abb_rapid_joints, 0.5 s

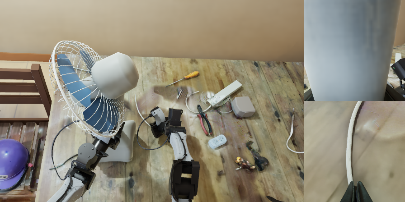R joints -6 150 122 -26 -29 -31, 628 -210 16, 56 44 -70, 58 -81 -4, 5. L joints -26 103 64 45 6 2, 487 -23 296, 85 -52 10, -52 -85 -5, 54. Camera -4 -3 1152, 56 -16 -81, -8 -99 13
T_ROB_R: MoveAbsJ [-5.9,149.7,122.0,-26.1,-29.4,-30.7], vmax, fine, tool0;
T_ROB_R: g_MoveTo 4.6;
T_ROB_L: MoveAbsJ [-25.6,103.2,64.1,45.2,6.0,2.1], vmax, fine, tool0;
T_ROB_L: g_MoveTo 53.6;

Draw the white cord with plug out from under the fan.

T_ROB_R: MoveAbsJ [-6.0,149.1,121.1,-23.9,-26.8,-28.8], vmax, fine, tool0;
T_ROB_R: g_MoveTo 0.0;
T_ROB_L: g_MoveTo 40.0;
